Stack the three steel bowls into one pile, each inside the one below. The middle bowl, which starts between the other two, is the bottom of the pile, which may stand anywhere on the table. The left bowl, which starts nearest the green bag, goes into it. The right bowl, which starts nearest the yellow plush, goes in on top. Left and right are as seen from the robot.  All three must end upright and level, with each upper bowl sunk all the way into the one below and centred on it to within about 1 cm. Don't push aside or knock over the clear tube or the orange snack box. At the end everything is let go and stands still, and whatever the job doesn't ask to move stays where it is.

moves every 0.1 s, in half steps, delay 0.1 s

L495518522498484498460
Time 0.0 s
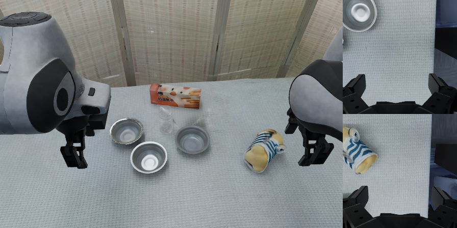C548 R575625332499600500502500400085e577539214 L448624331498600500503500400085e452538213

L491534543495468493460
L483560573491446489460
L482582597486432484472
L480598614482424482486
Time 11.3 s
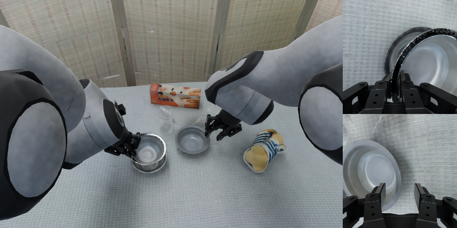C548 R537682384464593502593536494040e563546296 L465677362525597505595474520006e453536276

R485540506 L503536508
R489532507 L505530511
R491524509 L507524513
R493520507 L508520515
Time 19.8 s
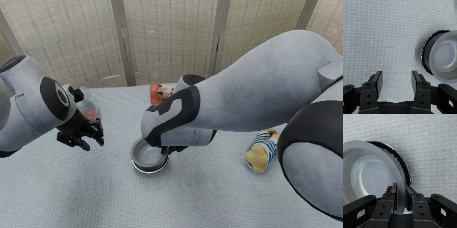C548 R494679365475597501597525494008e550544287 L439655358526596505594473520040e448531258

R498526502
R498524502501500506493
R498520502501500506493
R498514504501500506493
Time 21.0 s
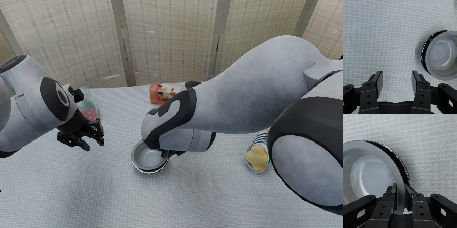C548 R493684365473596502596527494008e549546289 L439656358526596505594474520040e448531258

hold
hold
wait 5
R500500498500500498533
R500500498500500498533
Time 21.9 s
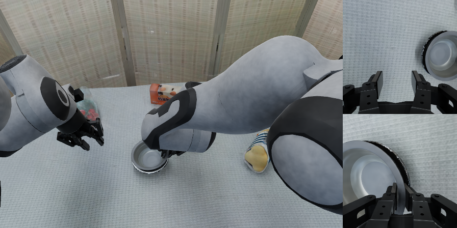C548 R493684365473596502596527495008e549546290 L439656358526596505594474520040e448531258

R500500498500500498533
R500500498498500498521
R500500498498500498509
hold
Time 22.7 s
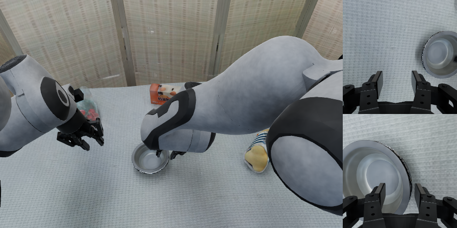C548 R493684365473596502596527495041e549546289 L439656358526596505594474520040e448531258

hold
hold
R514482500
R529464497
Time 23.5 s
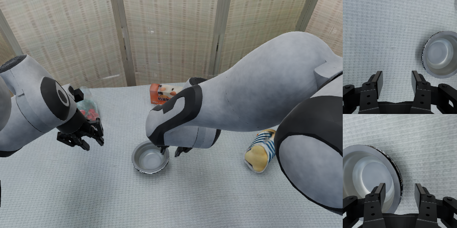C548 R498682366474597501596526493041e551545288 L439656358526596505594474520040e448531258

R514536488
R503528492
R498518498503498504500
R498510502503498506500
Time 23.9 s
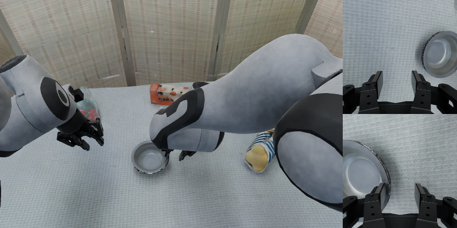C548 R501685364476597500597524493041e551545289 L439656358526596505594474520040e448531258

R506484501503498506500
R514460502503498506500
R522428499
R529400495
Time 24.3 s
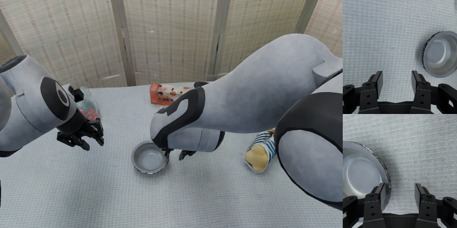C548 R501684365475597501596525493041e552544288 L439656358526596505594474520040e448531258

R534380488
R540372485
R541384481
R537400480
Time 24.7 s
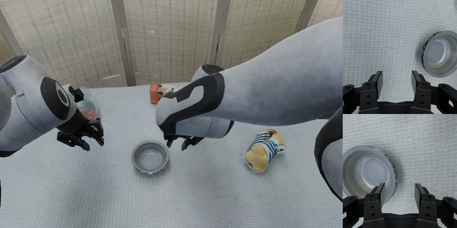C548 R503669366473596501596528495041e558539281 L439656358526596505594474520040e448531258

R529436479
R522468483
R518490484
R516502486
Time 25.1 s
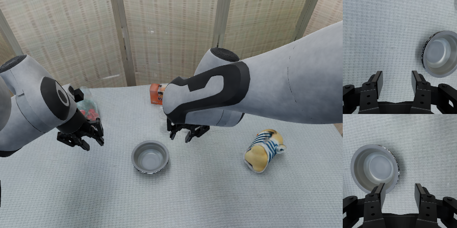C548 R506658366472596502596528495041e563535274 L439656358526596505594474520040e448531258

R513502490
R513500491
R511496493
R507494495
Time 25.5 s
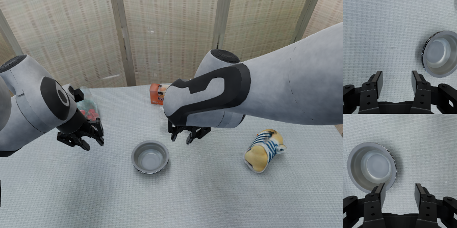C548 R507659365473596501596527495041e563535274 L439656358526596505594474520040e448531258

R504494497
R500494496
R498496496
hold
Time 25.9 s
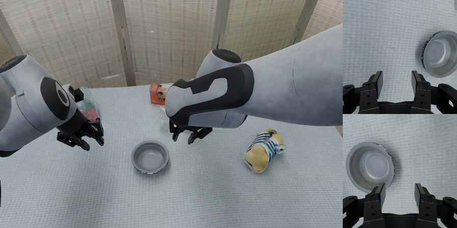C548 R508659364473596501596527495041e563535273 L439656358526596505594474520040e448531258

hold
hold
hold
hold
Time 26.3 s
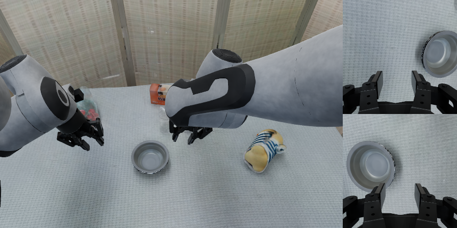C548 R508658364473596501596527495041e564535273 L439656358526596505594474520040e448531258

hold
hold
hold
hold
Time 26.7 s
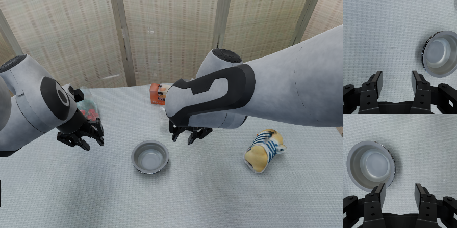C548 R508658364473596501596527495041e564535273 L439656358526596505594474520040e448531258

hold
hold
hold
hold
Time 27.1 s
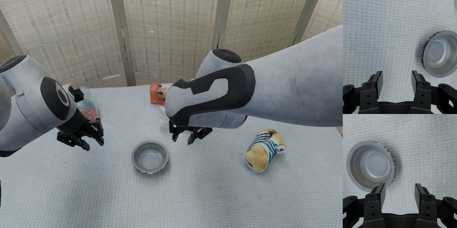C548 R508658364473596501596527495041e564535273 L439656358526596505594474520040e448531258

hold
hold
hold
hold
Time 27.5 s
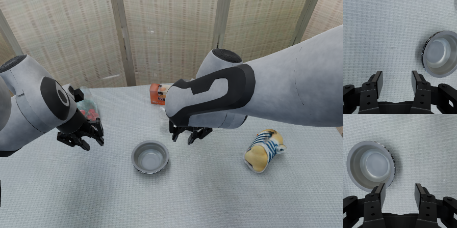C548 R508658364473596501596527495041e564535273 L439656358526596505594474520040e448531258

done
